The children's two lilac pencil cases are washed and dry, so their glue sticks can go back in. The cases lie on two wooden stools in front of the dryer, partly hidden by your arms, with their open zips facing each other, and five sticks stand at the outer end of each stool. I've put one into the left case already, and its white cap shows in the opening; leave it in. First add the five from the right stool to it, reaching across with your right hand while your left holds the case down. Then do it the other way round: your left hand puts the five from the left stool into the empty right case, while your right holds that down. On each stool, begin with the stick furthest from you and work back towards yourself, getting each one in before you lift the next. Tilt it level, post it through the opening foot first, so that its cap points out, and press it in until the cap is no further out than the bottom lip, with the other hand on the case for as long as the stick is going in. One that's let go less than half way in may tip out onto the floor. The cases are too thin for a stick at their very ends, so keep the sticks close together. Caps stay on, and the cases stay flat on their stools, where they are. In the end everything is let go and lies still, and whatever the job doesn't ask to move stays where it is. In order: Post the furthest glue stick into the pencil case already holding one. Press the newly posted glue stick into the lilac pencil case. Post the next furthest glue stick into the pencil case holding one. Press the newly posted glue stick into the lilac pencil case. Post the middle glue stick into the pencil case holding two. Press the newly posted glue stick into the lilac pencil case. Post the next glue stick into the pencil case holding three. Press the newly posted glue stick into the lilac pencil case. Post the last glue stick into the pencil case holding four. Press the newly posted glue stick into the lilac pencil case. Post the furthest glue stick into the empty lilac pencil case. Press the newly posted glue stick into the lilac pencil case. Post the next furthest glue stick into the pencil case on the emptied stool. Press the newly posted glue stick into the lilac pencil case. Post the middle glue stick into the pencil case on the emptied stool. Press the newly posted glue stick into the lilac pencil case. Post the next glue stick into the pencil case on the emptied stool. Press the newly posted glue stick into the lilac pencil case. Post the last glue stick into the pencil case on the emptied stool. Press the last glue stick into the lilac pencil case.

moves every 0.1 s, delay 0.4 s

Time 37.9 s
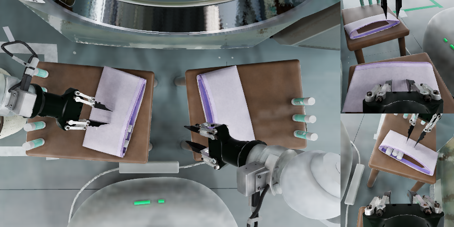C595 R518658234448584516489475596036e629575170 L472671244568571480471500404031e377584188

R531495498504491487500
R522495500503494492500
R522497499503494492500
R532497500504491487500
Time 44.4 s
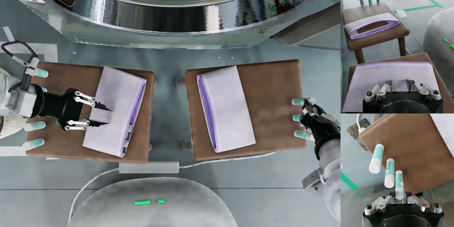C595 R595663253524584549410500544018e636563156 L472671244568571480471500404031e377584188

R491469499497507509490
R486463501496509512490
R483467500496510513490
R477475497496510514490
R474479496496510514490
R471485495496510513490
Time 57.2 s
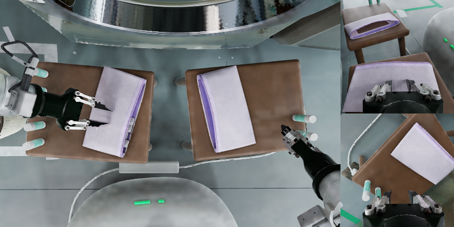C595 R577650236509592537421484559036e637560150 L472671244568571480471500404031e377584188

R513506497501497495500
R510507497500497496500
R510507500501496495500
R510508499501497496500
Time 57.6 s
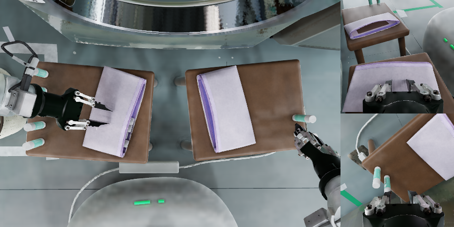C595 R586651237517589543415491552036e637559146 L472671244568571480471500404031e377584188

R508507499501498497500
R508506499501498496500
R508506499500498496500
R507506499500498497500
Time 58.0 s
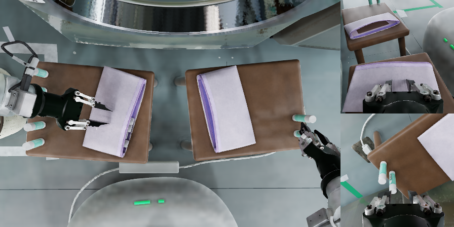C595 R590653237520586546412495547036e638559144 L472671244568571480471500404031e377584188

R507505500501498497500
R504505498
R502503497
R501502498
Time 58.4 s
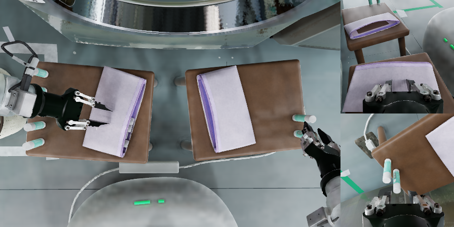C595 R592655238523584548411498545036e638559144 L472671244568571480471500404031e377584188

R501501499
R501501499
R501501498
hold
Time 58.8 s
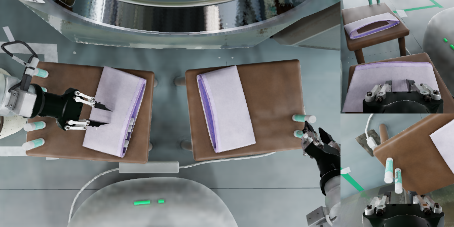C595 R594656238524583550410500544036e638559143 L472671244568571480471500404031e377584188

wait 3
R501506503
R502510505
R503511506
R502508505
R501507505
R501507505
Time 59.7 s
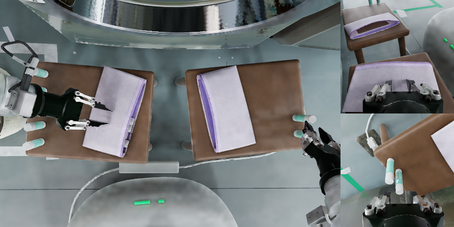C595 R594657238524583550410500544036e638559144 L472671244568571480471500404031e377584188

R501507504
R501506504
R500505503
R500502502
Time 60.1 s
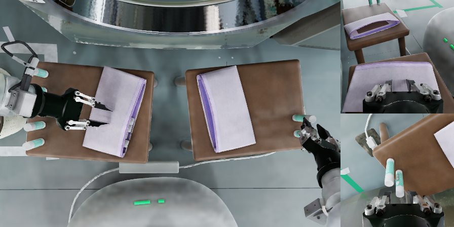C595 R595661240524583550410500544036e637560146 L472671244568571480471500404031e377584188

hold
hold
hold
R499500501500500500464
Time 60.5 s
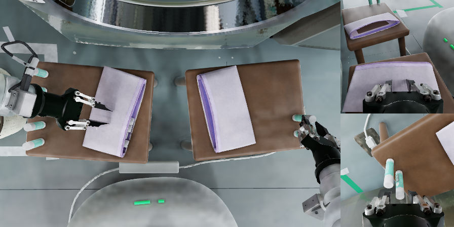C595 R596663241524583549410500544036e637561148 L472671244568571480471500404031e377584188

R499500501500500500464
R500500501500500500476
R500500500500500500484
R500500500500500500484
R500500500500500500484
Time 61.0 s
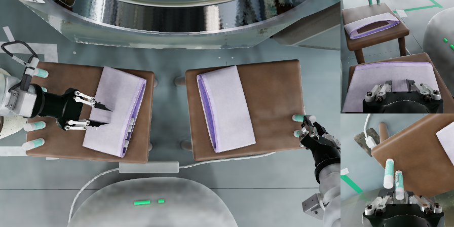C595 R596663241524583549410500544022e637561148 L472671244568571480471500404031e377584188

R496484500498503505490
R492469500496506509490
R487463504497509512490
R482468504497510513490
R477475503496510513490
R473480502496510514490
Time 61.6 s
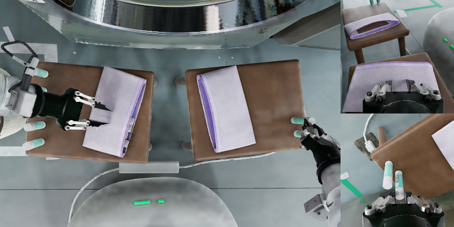C595 R594660240522586545411498546018e637560147 L472671244568571480471500404031e377584188

R469486503496509514490
R469489503495509514490
R467494502495510514490
R468496502496510513490
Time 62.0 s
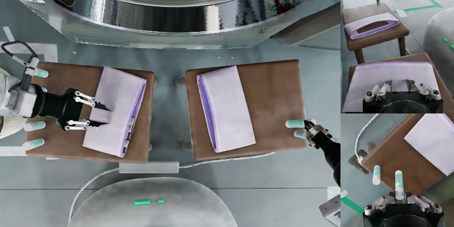C595 R586650240510593536421485560018e637559147 L472671244568571480471500404031e377584188

R467500501495509514490
R467502501495509514490
R468504502495510514490
R467505501495510514490
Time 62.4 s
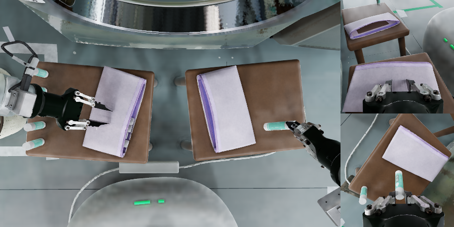C595 R573646239495596527435476572018e637559152 L472671244568571480471500404031e377584188

R469507501494510514490
R468508501494509514490
R469510502495510514490
R469511501495510514490
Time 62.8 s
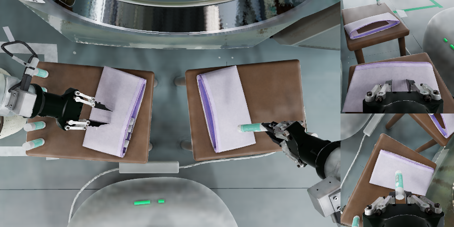C595 R559648238478595521452471583018e636561156 L472671244568571480471500404031e377584188

R470512501494510514490
R470512502494510514490e497516506
R471513502495510513490e497518505
R470512503495510514490
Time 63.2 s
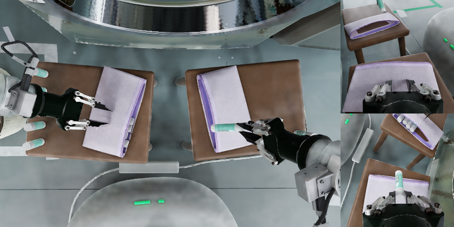C595 R545651238461591517471471591018e635564160 L472671244568571480471500404031e377584188

R470513503495510514490
R471516502494510514490
R471517502494509514490
R473517504494509514490
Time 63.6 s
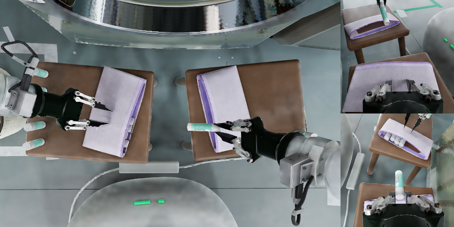C595 R534656238448584516489475596018e633568162 L472671244568571480471500404031e377584188

R475517504495509513490
R480515504496508511490
R483512502496506509490
R491507502498503505490
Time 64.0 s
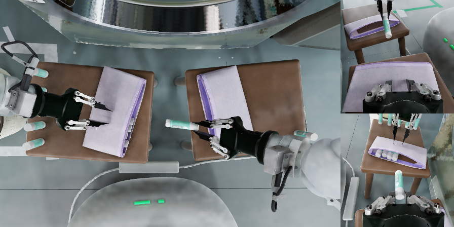C595 R521663239433572518510485598018e631576165 L472671244568571480471500404031e377584188

R493505503499503504490
R492505504499504505490
R492507502498503504490
R493505502498502504490
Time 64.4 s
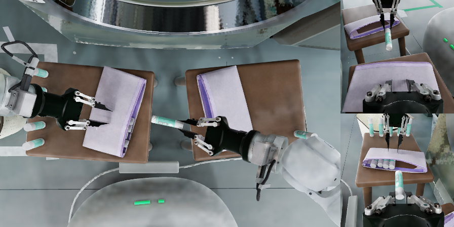C595 R513669239425563521521493597018e629582167 L472671244568571480471500404031e377584188

R494504502499502504490
R495505502499502503490
R494504502499502503490
R494503503499502503490
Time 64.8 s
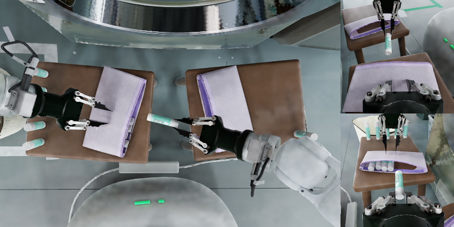C595 R511671240423559523525496597018e628584167 L472671244568571480471500404031e377584188

R497501502
hold
R500498501
R500499501
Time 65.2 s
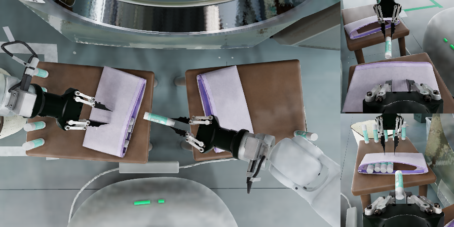C595 R508673240421556524528499596018e626587168 L472671244568571480471500404031e377584188

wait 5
R486503505
R474506509
R471504507
R476502505
R480501505
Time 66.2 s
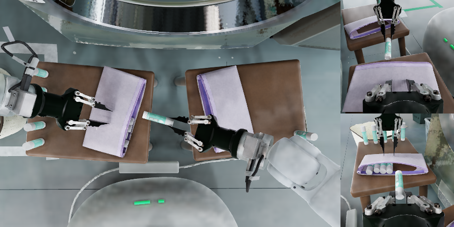C595 R507674241420555524529500596018e625588169 L472671244568571480471500404031e377584188

R481500503
R485500503
R488500502
R490500502
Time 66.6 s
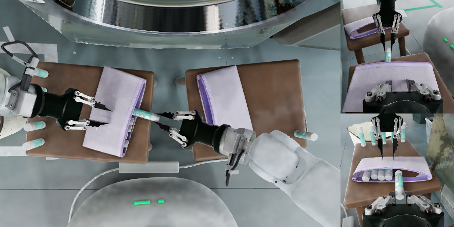C595 R498676244420555524529500596018e621593174 L472671244568571480471500404031e377584188

R491500502
R492500502
R492500502
R492500502
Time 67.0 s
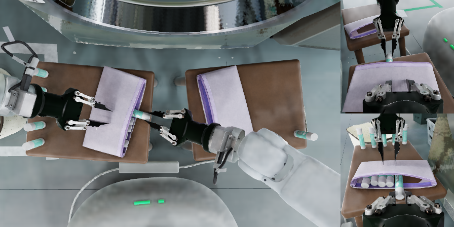C595 R492676244420555524529500596018e618595177 L472671244568571480471500404031e377584188

R495499501
R498499501
hold
hold
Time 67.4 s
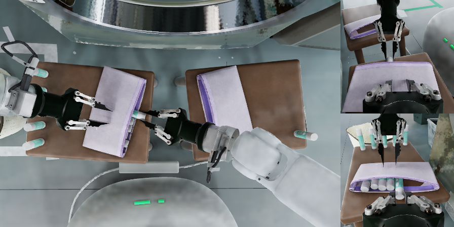C595 R490676245420555524529500596018e617597178 L472671244568571480471500404031e377584188

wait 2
R504499498500500499514
R508499497500500499508
R509499497500500500506
R509500497
R508500496
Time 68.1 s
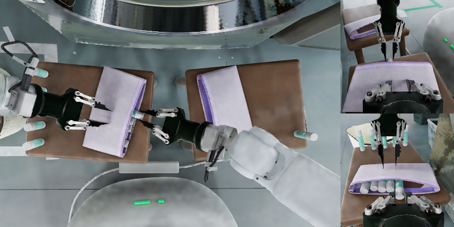C595 R489676245420555524529500596018e616597178 L472671244568571480471500404031e377584188

R508500496
R508500496
R505500496
R502501497
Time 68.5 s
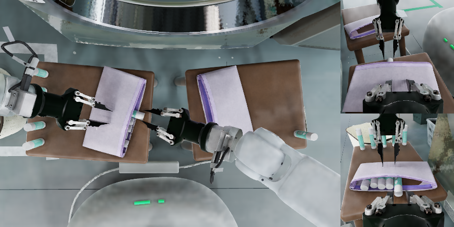C595 R492675245420555524530500596026e618595177 L472671244568571480471500404031e377584188

R500501498
R501501498
R500501498
R500501498
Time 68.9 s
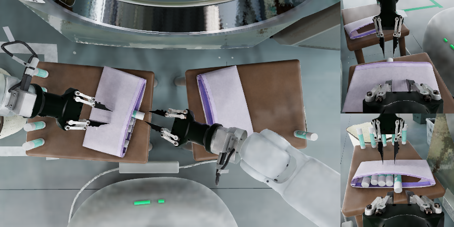C595 R494675244420555525530500596026e619594176 L472671244568571480471500404031e377584188

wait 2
R499501499500500500483
R498501499500500500483
R493500501500500500489
R490500503
R488500503
R491500504
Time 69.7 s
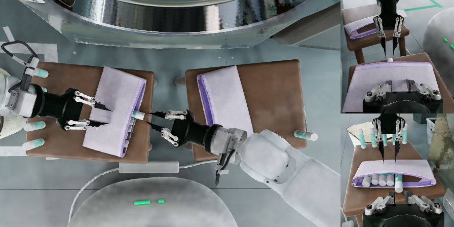C595 R494675244420555524529500596021e619594176 L472671244568571480471500404031e377584188

R492500504
R492500505
R492499505
R494499504
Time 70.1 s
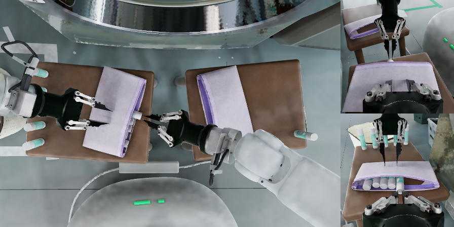C595 R490676244420555524529501596008e618596177 L472671244568571480471500404031e377584188

R497499503
R499499503
R499499503
R499499503
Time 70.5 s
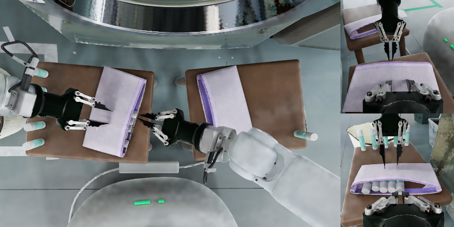C595 R488676244420555524529500596008e616597179 L472671244568571480471500404031e377584188

hold
hold
hold
hold
